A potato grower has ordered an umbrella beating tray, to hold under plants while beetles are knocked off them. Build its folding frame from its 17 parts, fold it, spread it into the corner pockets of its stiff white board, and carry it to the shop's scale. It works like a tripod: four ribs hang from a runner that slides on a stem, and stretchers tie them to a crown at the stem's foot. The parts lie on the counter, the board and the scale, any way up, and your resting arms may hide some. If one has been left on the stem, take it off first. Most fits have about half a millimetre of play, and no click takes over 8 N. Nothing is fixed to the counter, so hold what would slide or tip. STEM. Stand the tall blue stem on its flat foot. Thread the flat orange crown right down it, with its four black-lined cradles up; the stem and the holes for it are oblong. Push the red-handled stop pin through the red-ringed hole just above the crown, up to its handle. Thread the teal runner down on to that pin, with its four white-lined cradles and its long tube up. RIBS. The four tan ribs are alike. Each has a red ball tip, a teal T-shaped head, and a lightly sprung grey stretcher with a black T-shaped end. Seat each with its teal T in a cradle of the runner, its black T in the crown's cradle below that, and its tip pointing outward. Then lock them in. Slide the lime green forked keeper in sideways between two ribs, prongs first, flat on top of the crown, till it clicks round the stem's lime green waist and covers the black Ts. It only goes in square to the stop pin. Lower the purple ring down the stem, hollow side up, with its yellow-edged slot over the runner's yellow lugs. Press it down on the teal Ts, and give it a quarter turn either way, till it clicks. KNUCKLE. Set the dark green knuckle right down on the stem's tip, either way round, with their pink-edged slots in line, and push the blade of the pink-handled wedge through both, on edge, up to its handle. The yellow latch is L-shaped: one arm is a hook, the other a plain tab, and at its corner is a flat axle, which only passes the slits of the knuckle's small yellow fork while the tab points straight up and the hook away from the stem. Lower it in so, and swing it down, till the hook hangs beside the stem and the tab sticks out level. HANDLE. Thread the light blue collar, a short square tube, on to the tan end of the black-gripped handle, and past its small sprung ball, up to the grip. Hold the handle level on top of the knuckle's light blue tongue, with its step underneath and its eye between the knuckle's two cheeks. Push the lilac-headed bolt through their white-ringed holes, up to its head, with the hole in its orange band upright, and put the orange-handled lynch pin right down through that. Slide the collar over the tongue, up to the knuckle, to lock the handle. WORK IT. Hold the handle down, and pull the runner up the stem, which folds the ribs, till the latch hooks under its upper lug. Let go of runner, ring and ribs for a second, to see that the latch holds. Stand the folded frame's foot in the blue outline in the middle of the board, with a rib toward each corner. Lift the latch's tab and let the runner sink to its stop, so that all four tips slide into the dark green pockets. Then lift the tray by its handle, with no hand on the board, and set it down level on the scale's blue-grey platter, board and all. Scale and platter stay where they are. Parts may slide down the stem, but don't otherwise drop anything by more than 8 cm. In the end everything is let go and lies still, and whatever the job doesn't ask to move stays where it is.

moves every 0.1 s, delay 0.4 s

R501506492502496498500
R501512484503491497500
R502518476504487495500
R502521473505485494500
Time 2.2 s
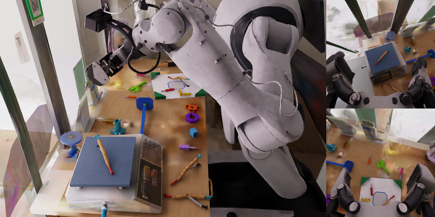C536 R471631589423561483480502598121e588627614 L457593419424559526532500595120e559602369

R501514481503489496500e493487509
R501514482503489496500e491487509
R501519476505486495500
R501514481504490496500
R501514481504490496500
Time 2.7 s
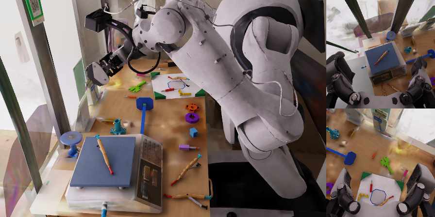C536 R472638579431568473461498592120e585625616 L457593419424559526532500595120e559602369

R501518475505486495500
R501514481503489496500
R500513481503489497485e483497499
R501518475505486495485e477498497
R501513481504490496491
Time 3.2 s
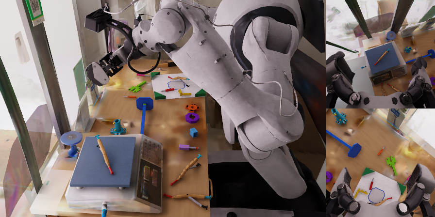C536 R473647568444575465442495582120e578621618 L457593419424559526532500595120e559602369

R500512480503490497481
R501518475505486495482
R500514480503489496489e480498495
R499512481504489496480e477493496
R501517480508486495481
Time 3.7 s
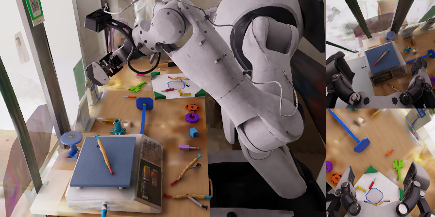C536 R474654557458581460426495567103e569622616 L457593419424559526532500595120e559602369

R501516476511485494471
R500513480513487494480
R499511481513487495472e464488485
R500511481512487494481e463478489
R500514480515488495485
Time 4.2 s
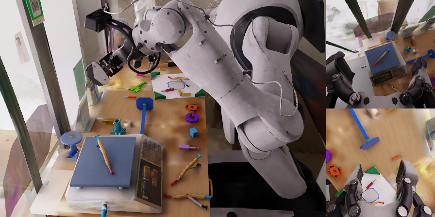C536 R475664547476589462412496547068e556623610 L457593419424559526532500595120e559602369

R499518475517490496494
R500520472517492497500
R500520473518493497500
R500513482512495498500e472477474
R499513483512495499500
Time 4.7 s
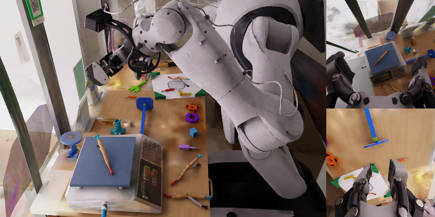C536 R476672536492598481404497526033e539617601 L457593419424559526532500595120e559602369

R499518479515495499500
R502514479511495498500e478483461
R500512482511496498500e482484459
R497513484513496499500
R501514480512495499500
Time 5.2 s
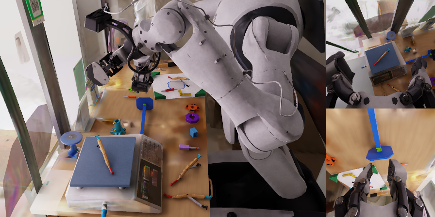C536 R477681525498600506401497516032e523608585 L457593419424559526532500595120e559602369

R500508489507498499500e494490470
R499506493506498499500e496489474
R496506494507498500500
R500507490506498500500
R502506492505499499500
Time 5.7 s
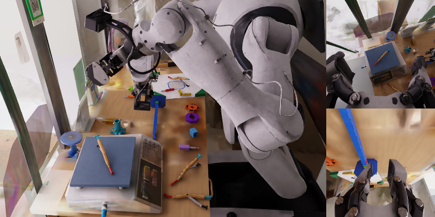C536 R478688515500597525400498508032e515603564 L457593419424559526532500595120e559602369

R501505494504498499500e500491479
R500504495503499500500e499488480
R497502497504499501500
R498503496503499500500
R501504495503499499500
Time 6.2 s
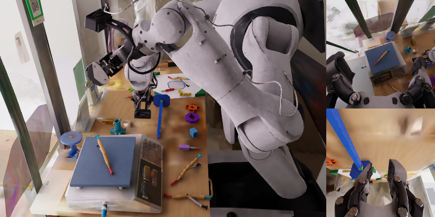C536 R478692511501594534400499505032e514602551 L457593419424559526532500595120e559602369

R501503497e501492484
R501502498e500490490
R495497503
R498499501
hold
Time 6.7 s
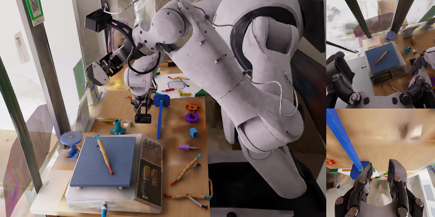C536 R478693509501592539400500503032e515600544 L457593419424559526532500595120e559602369

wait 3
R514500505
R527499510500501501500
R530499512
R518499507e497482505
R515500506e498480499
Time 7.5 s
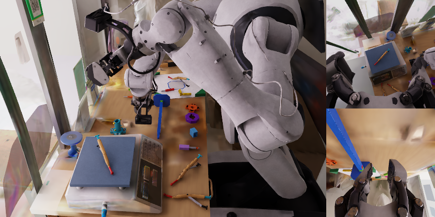C536 R479693509501592539400499503032e515597542 L457593419424559526532500595120e559602369

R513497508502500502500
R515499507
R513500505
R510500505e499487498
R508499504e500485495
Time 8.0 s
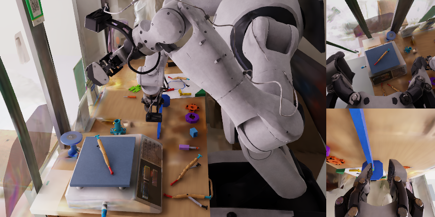C536 R490693513500592539400498504032e513590547 L457593419424559526532500595120e559602369

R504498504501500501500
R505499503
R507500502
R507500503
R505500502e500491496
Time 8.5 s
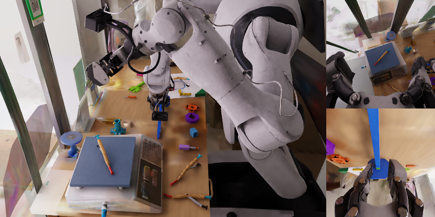C536 R495693515500592540400498505032e512586548 L457593419424559526532500595120e559602369

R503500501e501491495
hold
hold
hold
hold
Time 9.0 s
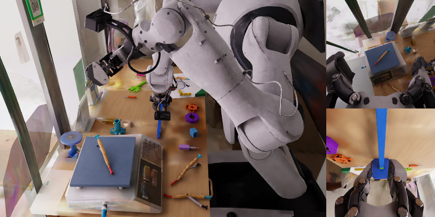C536 R498693516500592540400498505032e512584548 L457593419424559526532500595120e559602369

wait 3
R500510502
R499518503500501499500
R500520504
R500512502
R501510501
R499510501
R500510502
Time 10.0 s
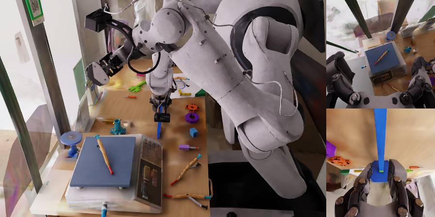C536 R498697517501592540400498506032e513585547 L457593419424559526532500595120e559602369

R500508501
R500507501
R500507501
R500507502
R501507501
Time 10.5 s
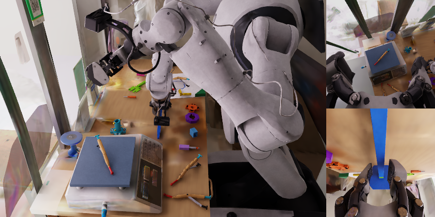C536 R497702517501592540400498506032e513589546 L457593419424559526532500595120e559602369

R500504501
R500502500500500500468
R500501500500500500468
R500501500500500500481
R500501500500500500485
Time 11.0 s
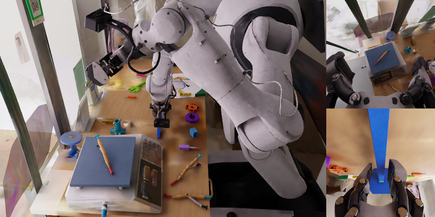C536 R498705518501592540400499506032e513591545 L457593419424559526532500595120e559602369

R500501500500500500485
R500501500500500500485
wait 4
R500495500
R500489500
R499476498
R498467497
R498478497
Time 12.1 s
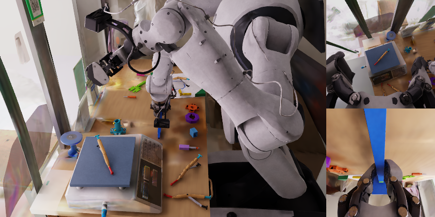C536 R498705518501592540400499506015e513591545 L457593419424559526532500595120e559602369

R498492499
hold
hold
hold
hold
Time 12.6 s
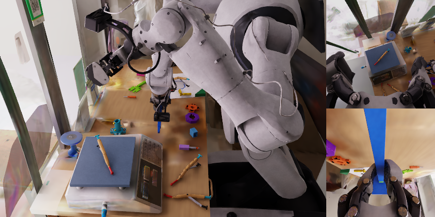C536 R498696517501592540400498506015e512584548 L457593419424559526532500595120e559602369

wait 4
R499495496495499499490
R498490492490499499490
R494485489486499500490
R493483487483498500490
R491483488482498500490
R490484489482499499490
R489486490482499499490
R488487491481499500490
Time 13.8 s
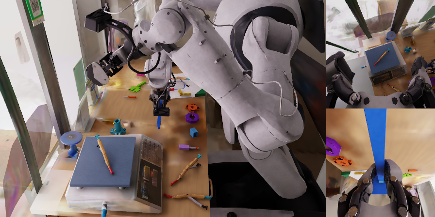C536 R497692513502597525400501505015e512580555 L457593419424559526532500595120e559602369

R489488493481499500490
R488489494482499499490
R488491494482499499490e509513533
R487492495482499499490e510517532
R489495496481499499490
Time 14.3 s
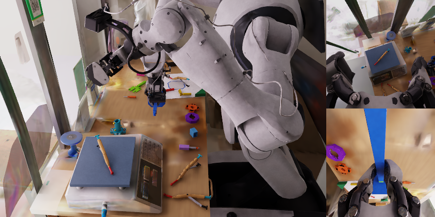C536 R492684507503600491400503501015e514576572 L457593419424559526532500595120e559602369

R488496497481499499490
R489498499482500498490
R489499499482500499490
R491500500482499499490
R492501501482499498490
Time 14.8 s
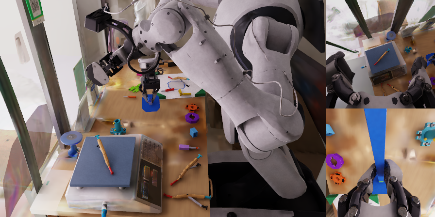C536 R486679504505591459400504496015e519581587 L457593419424559526532500595120e559602369

R493502501482500499490
R494504502482500499490
R498506503482499498490
R498507503482499498490
R501508503482499498490
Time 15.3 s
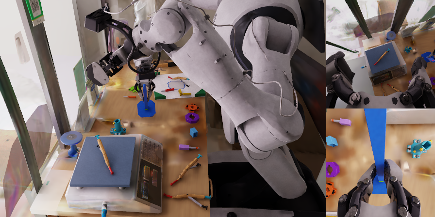C536 R481677503508572431400504492015e523591595 L457593419424559526532500595120e559602369

R503508503484500498490
R503507502490500498490
R503506501493500499490
R504504500492499500490
R505506501491499499490
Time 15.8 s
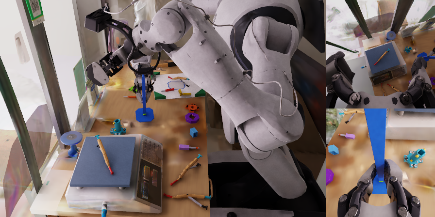C536 R480679504511546412401502488015e526603596 L457593419424559526532500595120e559602369

R505506501491499499490e497509489
R503504501495500499490e496503491
R503505501
hold
hold
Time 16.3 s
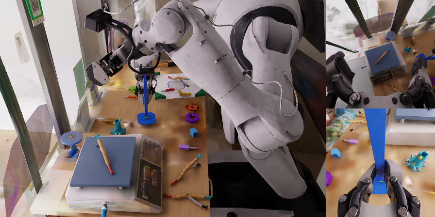C536 R481680505513530406401501487015e527610593 L457593419424559526532500595120e559602369

hold
R500503499
R500506499
R501508500
R502506500
R501506500500501500490
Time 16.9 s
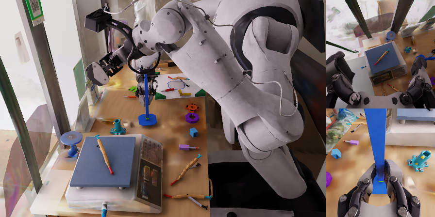C536 R482682505513528405401501487015e527610591 L457593419424559526532500595120e559602369

R501507500
R502505500e496497495
R501504499e495496495
R501505500
R500503500
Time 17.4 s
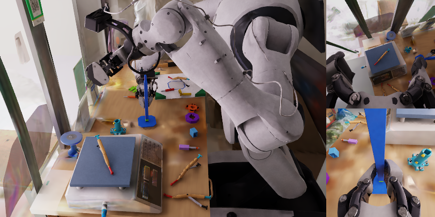C536 R482684505512528405401501488015e526612590 L457593419424559526532500595120e559602369

R502502500
R502502500
R502501500
R502501500
R502501500
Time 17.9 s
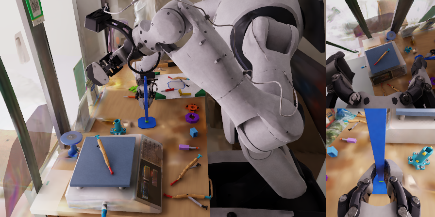C536 R482686505511528405401501488015e525612588 L457593419424559526532500595120e559602369

hold
hold
hold
R500501500500500500517
R500501500500500500517
R500501500500500500514
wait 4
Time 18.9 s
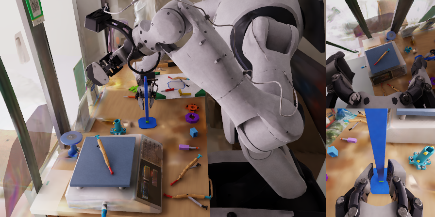C536 R482686505512528405401501488029e525612588 L457593419424559526532500595120e559602369

R499498507
R498495514
R498497512
R498496510
R499496511
R498496512
R498497510
